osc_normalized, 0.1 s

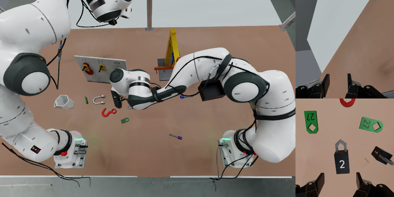R 249 113 84, 2 -12 -99, 94 35 -2, 65. L 704 284 347, 51 50 -70, -51 -49 -71, 38. Camera -53 19 935, 36 1 -93, -1 -100 -1

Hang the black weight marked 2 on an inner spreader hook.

[-0.002, 0.000, -0.011, 0.000, -0.001, 0.029, -0.46, -0.002, 0.001, 0.002, 0.000, 0.000, 0.000, 0.15]
